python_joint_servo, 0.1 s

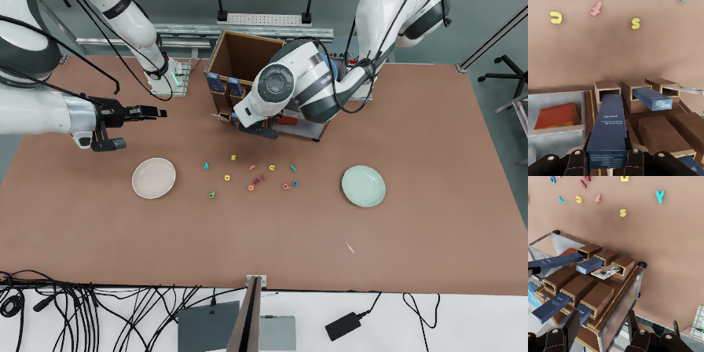R joints -40 10 50 -99 29 82 11, 457 -308 382, -48 52 -71, -18 -85 -50, 55. L joints -18 34 -36 -74 -6 90 -40, 387 8 306, -43 -12 -89, -14 -97 20, 33. Camera 837 26 930, -32 0 -95, -2 100 1
right.servo_j([-0.699, 0.183, 0.880, -1.727, 0.508, 1.428, 0.201])
right.gripper.move(0.055)
left.servo_j([-0.307, 0.589, -0.626, -1.289, -0.110, 1.571, -0.699])
left.gripper.move(0.033)

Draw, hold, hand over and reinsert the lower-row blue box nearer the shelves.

right.gripper.move(0.056)
left.servo_j([-0.303, 0.593, -0.628, -1.294, -0.111, 1.576, -0.696])
